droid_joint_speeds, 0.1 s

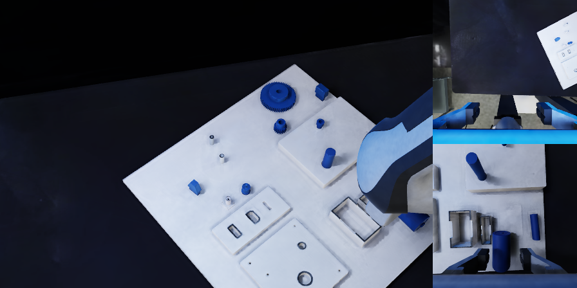R joints -4 19 -6 -148 8 166 3, 427 -339 58, 0 0 -100, 41 -91 0, 43. L joints 0 -38 1 -160 0 119 46, 321 258 307, -4 0 -100, 0 -100 0, 78. Camera 128 27 750, 54 -13 -83, -23 -97 0

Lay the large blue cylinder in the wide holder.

[-0.03, 0.07, 0.03, 0.01, 0.03, 0.06, -0.03, 0.42, 0.00, 0.00, 0.00, 0.00, 0.00, 0.00, 0.00, 0.00]
